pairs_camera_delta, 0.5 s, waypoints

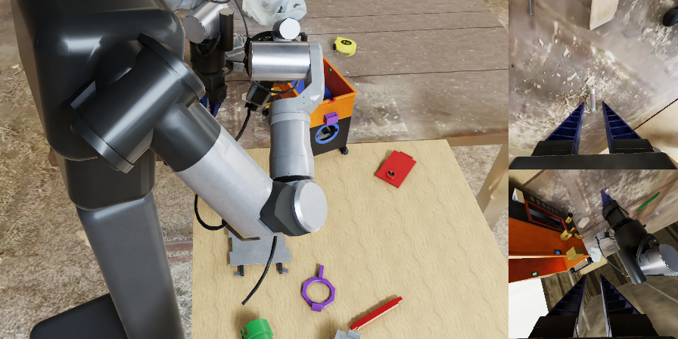R 29 -260 1118, -11 -20 97, -91 -38 -18, 28. L -123 -155 1365, 0 69 72, 63 56 -54, 36. Camera 895, 0 -69 -73

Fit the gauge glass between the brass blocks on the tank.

R: position x=+0 y=+0 z=+0 rotation rx=+0.0 ry=+0.0 rz=+0.1 grip=+1 | L: position x=-1 y=-2 z=-3 rotation rx=+0.0 ry=-0.1 rz=+0.0 grip=+1
